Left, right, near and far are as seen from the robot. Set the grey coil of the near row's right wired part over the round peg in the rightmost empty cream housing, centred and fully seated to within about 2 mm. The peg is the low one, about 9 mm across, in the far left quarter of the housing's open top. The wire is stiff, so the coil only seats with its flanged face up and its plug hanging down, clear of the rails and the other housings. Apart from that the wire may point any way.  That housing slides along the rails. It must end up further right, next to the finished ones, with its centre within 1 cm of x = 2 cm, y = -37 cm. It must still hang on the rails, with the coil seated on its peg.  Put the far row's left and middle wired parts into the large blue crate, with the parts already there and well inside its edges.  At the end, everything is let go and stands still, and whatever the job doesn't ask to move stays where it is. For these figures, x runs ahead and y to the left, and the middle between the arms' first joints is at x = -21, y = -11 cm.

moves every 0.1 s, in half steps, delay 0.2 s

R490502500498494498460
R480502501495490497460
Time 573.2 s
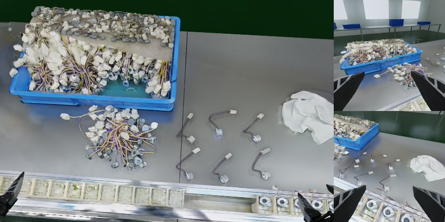C565 R594701285476561575595501530080e575688172 L393699300541528587590501457080e412701183

R456506503491476493460
R434508502489462492460
R413512503482448489467
R402516505479440485485
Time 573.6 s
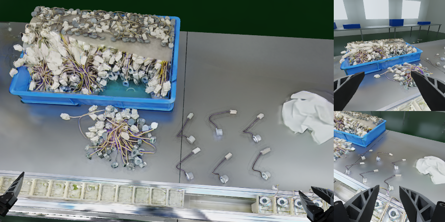C565 R586702285466565568589499545016e580684174 L393699300541528587590501457080e412701183

R394516506479436483500
R391514504477434483500
R391514502477432483500
R391514502477432483500
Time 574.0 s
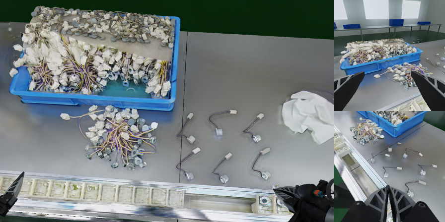C565 R565705285450577539562501578000e595674186 L393699300541528587590501457080e412701183

R393514502479432483500
R393514504479434483500
R391516500479436483500
R391520500481440483500
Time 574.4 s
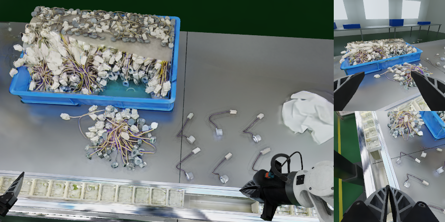C565 R544707286449586503522510597000e607660214 L393699300541528587590501457080e412701183

R398528493486452486500
R407534488488462490500
R427532485491472493500e459458603
R441528487493480495500e460464581
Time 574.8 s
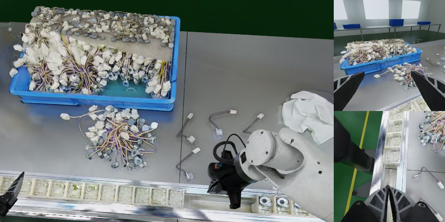C565 R524712285460589478490519598000e606647244 L393699300541528587590501457080e412701183

R463514496497488496500
R475508498497492496500
R488506498
R496502499
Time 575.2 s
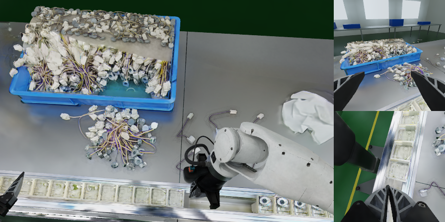C565 R515716284464589471482523595000e600643256 L393699300541528587590501457080e412701183

hold
hold
R494506503
R486512502
R474526502
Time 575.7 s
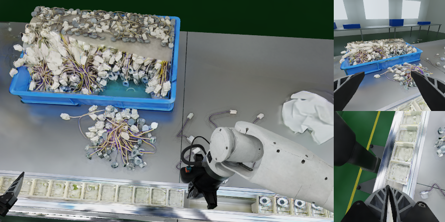C565 R514716284465589471481524595000e599643259 L393699300541528587590501457080e412701183

R464536503
R470538501
R475536498e476488530
R485534496e481484521
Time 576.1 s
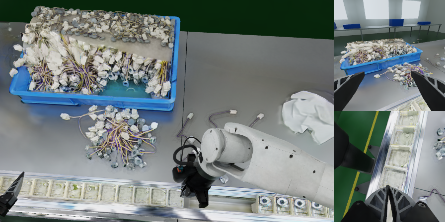C565 R509722285465589472482523596000e596643264 L393699300541528587590501457080e412701183

R494530499
R496522499
R499520496
R508512499e498486498
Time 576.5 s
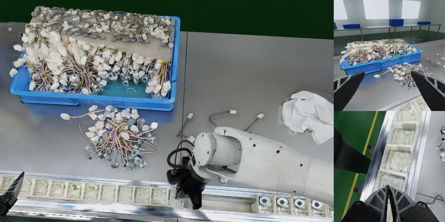C565 R506728284465589471481524595000e593642268 L393699300541528587590501457080e412701183

R514504498e501480492
R527496504
R535498501
R562500499
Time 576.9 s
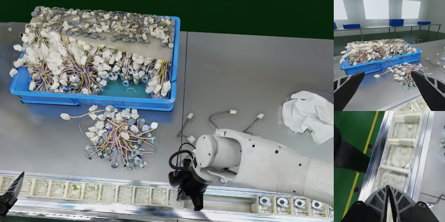C565 R509730284465589470481524595000e594641266 L393699300541528587590501457080e412701183

R585498497
R599496499
R601496501
R604496502
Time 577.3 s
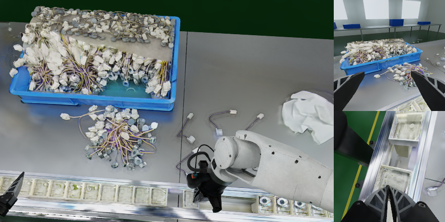C565 R525730282466589469479525595000e601642255 L393699300541528587590501457080e412701183

R606496502
R602496503
R599496501
R585498501
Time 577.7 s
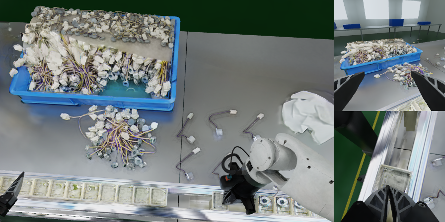C565 R547730281466589469479525595000e607647239 L393699300541528587590501457080e412701183

R569498502
R544500499
R528500500
R514500500
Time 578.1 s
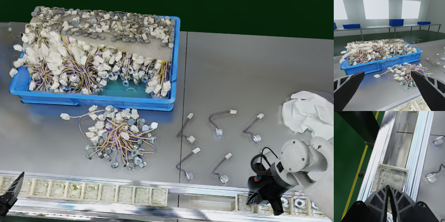C565 R561730281465589471481524595000e609653229 L393699300541528587590501457080e412701183

R504500501
hold
hold
R500488502
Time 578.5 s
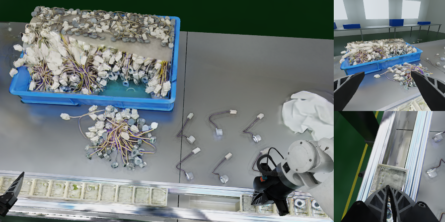C565 R563730281465589471481524595000e609653228 L393699300541528587590501457080e412701183

R499476504
R498456525501492494500
R500440540500482488500
R510454579502468475500
R519476610503458465500
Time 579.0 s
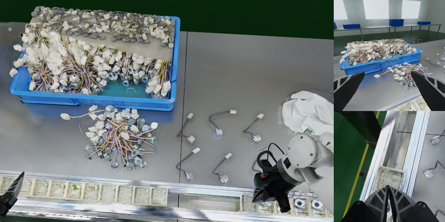C565 R562722285469590468477525594000e607648235 L393699300541528587590501457080e412701183

R522500620502456463500e416404652
R524516616503460465500e405430636
R530518615505462465500
R526520617505462467500
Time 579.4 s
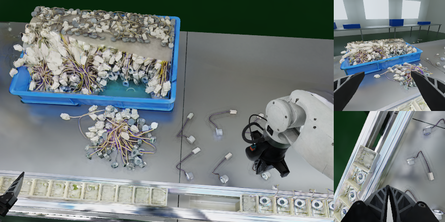C565 R568720308499594467458529586000e595634259 L393699300541528587590501457080e412701183

R521548600507458467500
R519572586509454464500e411508578
R511592535507460469500e433508553
R504596501510464472500
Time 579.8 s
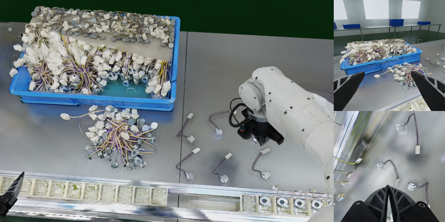C565 R574729329530593478442536573000e580632276 L393699300541528587590501457080e412701183

R499586480507472483500
R499570478504478487500
R500544486503486491500
R496530488501492494500
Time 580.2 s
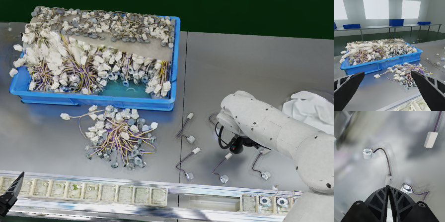C565 R576745330547588494434540564000e573634282 L393699300541528587590501457080e412701183

R499514494
R497508494
hold
hold
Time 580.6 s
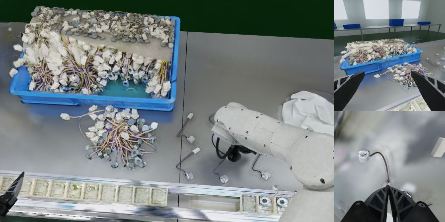C565 R575749328550587496433541562000e572636284 L393699300541528587590501457080e412701183

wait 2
R500512500
R500520502498500500500
R502530502
R500538502498502500500
R502536500
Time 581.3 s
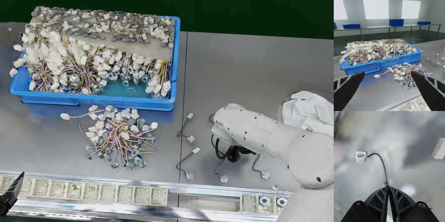C565 R576752329550587496433541562000e571639285 L393699300541528587590501457080e412701183

R502532500
R514522496e489506506
R527516490e496496501
R540504494
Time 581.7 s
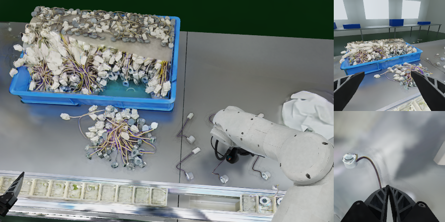C565 R577759328549587495433542562000e570642286 L393699300541528587590501457080e412701183

R544498497
R550496494
R547496493
R533498493
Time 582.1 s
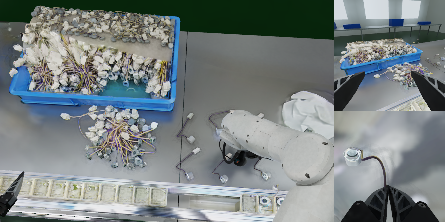C565 R585760327550587495433542561000e572642285 L393699300541528587590501457080e412701183

R523498492
R508486499
R499472504e491476497
R469460497e486462498
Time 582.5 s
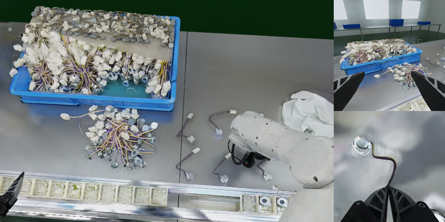C565 R590759326550587494433542562000e574640284 L393699300541528587590501457080e412701183

R444452488
R434462480500498502520
R438476477500498502520
R457486482500500500513
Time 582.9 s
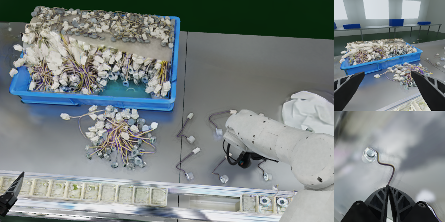C565 R581752323549587494434542562006e572635283 L393699300541528587590501457080e412701183

R472490490
R487494496
R496496499
hold
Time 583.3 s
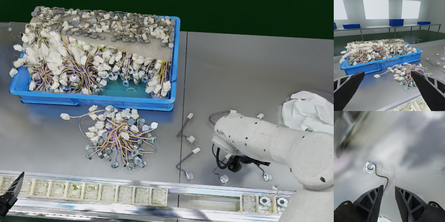C565 R575750320549587494433542562019e571632283 L393699300541528587590501457080e412701183

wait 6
R504510497
R507518495
R515528490
R517534489502500500500
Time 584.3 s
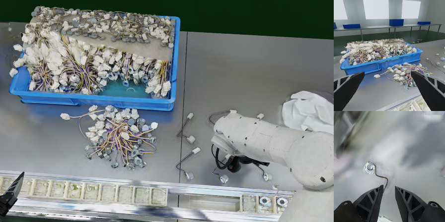C565 R575751320549587494433542562019e571633283 L393699300541528587590501457080e412701183

R517532491
R513526492
R512520496
R512518496
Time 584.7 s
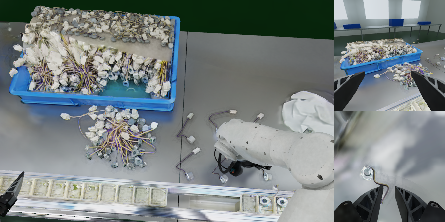C565 R578756318549587495433541562019e571635284 L393699300541528587590501457080e412701183

R508512499500500500481
R504506499500500500481
R502504500500500500493
hold
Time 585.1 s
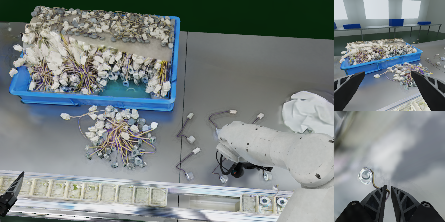C565 R579758318549587495433541562003e572637284 L393699300541528587590501457080e412701183

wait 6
R496490501501500506498
R494478503500502512498
R487448508500508526498
R480422515502512538498
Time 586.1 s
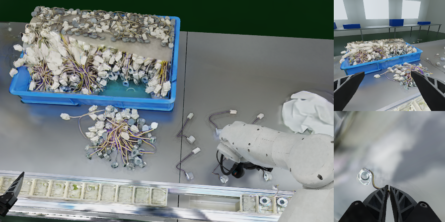C565 R579758317546589494432539562003e575635281 L393699300541528587590501457080e412701183

R475396520506516552498
R470380519507518562498
R471380510509522570498
R471388498509524573498
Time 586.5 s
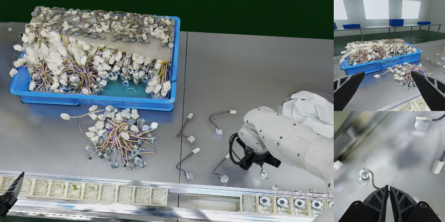C565 R572741318511599490428515568003e588629266 L393699300541528587590501457080e412701183

R473402482509524573498e586554372
R472412474509524575498e574578375
R471430468509522570498
R477444467509518559498
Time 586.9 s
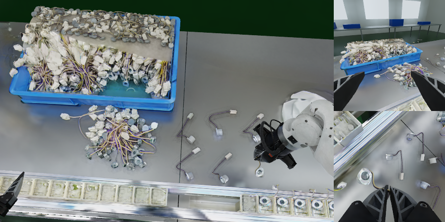C565 R565721313457590495442476578003e603636243 L393699300541528587590501457080e412701183

R477462457508514549498
R478478451508512541498
R479494453509508531498
R481504456508506523498e479600430
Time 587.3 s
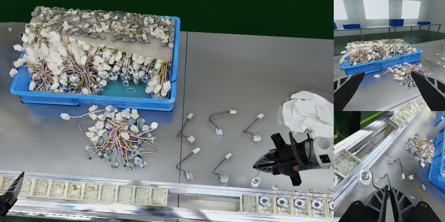C565 R561715303430572503461459582003e609656224 L393699300541528587590501457080e412701183

R489510465502504514498e487538453
R493518469497502507498
R496508484
R499502494e499496494
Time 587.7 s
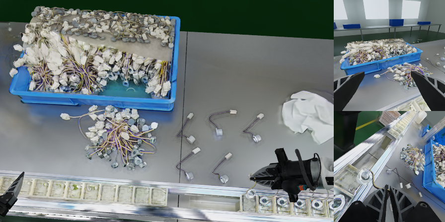C565 R559716296423563507468452582003e607673213 L393699300541528587590501457080e412701183

Re502490498
hold
hold
hold
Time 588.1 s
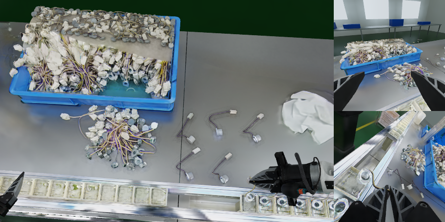C565 R559716295423563507469452582003e606673211 L393699300541528587590501457080e412701183

hold
hold
hold
hold
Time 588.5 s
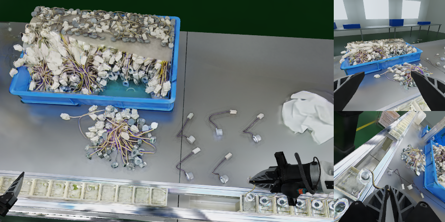C565 R559716296423563507469452582003e606674211 L393699300541528587590501457080e412701183

hold
R502508498502502502498
R505516493504504501498
R503522493
R499524496e505476495
R500524498e509466503
R503532491493498497498
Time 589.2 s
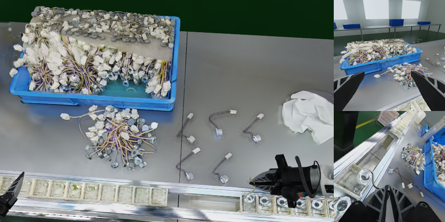C565 R559718296422561512471448580003e606674209 L393699300541528587590501457080e412701183

R499524496
R498516502
R498508502
hold
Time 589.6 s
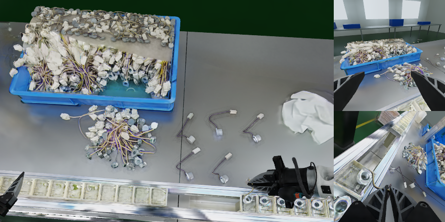C565 R559723295423563509470450581003e607670210 L393699300541528587590501457080e412701183

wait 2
R502504500
R500506500
R500506500
R500506500
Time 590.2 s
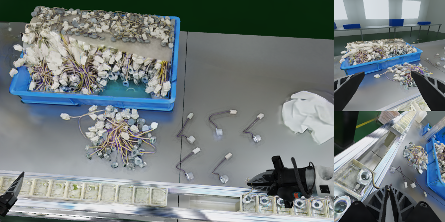C565 R559723295423563509470451581003e607670211 L393699300541528587590501457080e412701183

R502506500
R502506500
R500506500
R500506500
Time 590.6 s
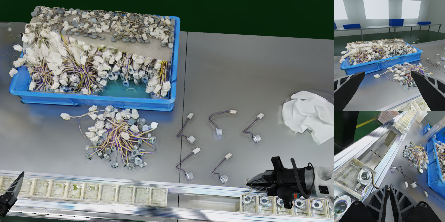C565 R559724295423563509470451581003e607670211 L393699300541528587590501457080e412701183

R500506500e502488502
Re502488500
R501504496
R502502498
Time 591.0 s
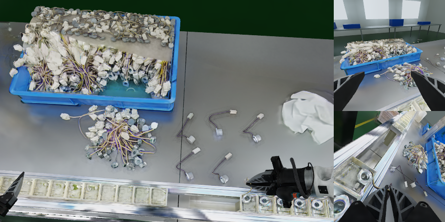C565 R559725296423563509470450581003e607669211 L393699300541528587590501457080e412701183

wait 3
R502502498500500500514
R500502498500500500510
R500500500500500500506
hold
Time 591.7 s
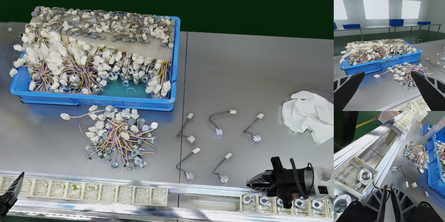C565 R559725295423563509469451581013e607669211 L393699300541528587590501457080e412701183

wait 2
R508492501
R516486500
R522478501499502496500
R524470500499504492500
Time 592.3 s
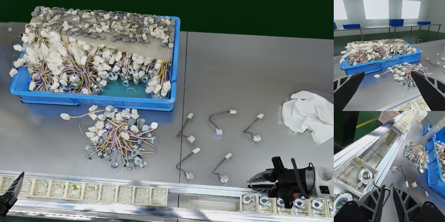C565 R560724295423563509469451581013e607669211 L393699300541528587590501457080e412701183

R527458502498504488500
R527452504498504484500e502482500
R519462505498502486500e505478503
R510484497495500491500
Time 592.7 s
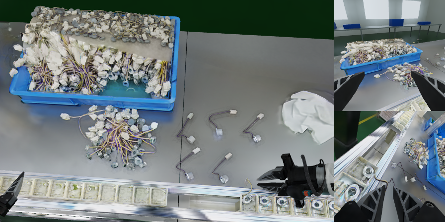C565 R567715296429569511468454583013e607669210 L393699300541528587590501457080e412701183

R504496497
hold
hold
hold
